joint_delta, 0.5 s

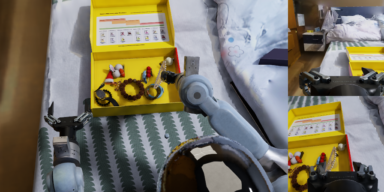R joints -37 67 1 108 88 -40 77, 581 -167 140, 66 -4 -75, -21 -97 -13, 68. L joints 73 -80 -31 -116 -8 24 5, 545 205 179, 96 -14 -24, -15 -99 -1, 103. Camera -41 104 1223, 46 -12 -88, -25 -97 0

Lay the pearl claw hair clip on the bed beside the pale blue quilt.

R824438217304884712605474
